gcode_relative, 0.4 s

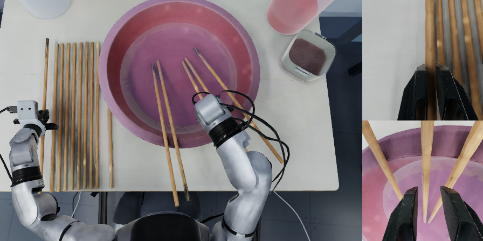R 324 -154 166, 20 -34 -92, -51 76 -40, 23. L 358 384 40, 71 6 -70, 6 -100 -2, 8. Camera 155 4 859, 21 -7 -97, -1 -100 7

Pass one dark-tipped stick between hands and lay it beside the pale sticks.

T1 G91 G1 X7.1 Y-12.1 Z-30.7 A-0.7 B0.1 C0.3 S22.5
T2 G91 G1 X-0.2 Y0.1 Z-22.3 A0.2 B0.1 C-0.1 S0.0
